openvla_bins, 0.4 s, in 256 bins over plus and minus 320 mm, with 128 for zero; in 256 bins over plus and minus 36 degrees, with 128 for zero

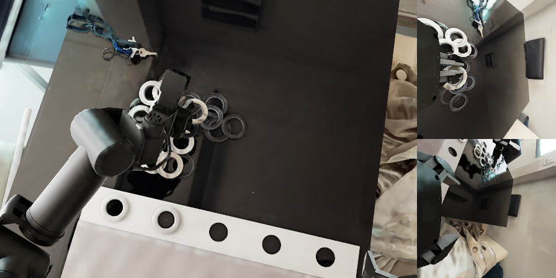R 340 194 719, -3 -64 77, 100 -6 -1, 107. L -57 -82 949, 28 -39 88, 90 42 -10, 13. Camera 968, 0 -25 -97

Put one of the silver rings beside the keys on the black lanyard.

128 128 128 128 128 128 255 100 113 110 127 115 79 0
